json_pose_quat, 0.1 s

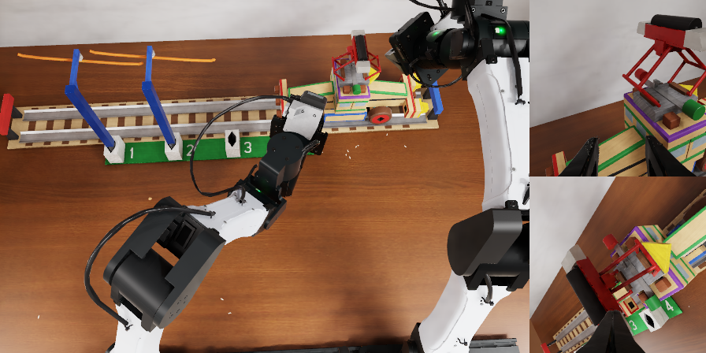R 507 -220 265, 55 34 -76, -54 -55 -64, 0. L 467 -83 184, 91 -40 -7, -40 -92 -3, 30. Camera 29 22 899, 37 -1 -93, -4 -100 0
{"right": {"position": [0.507, -0.220, 0.265], "rotation": [0.284, -0.858, 0.380, -0.195], "gripper": 0.000}, "left": {"position": [0.467, -0.083, 0.184], "rotation": [0.130, 0.715, -0.159, 0.669], "gripper": 0.030}}

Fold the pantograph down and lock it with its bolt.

{"right": {"position": [0.507, -0.200, 0.269], "rotation": [0.290, -0.855, 0.397, -0.163]}, "left": {"position": [0.464, -0.116, 0.176], "rotation": [0.141, 0.694, -0.150, 0.690]}}
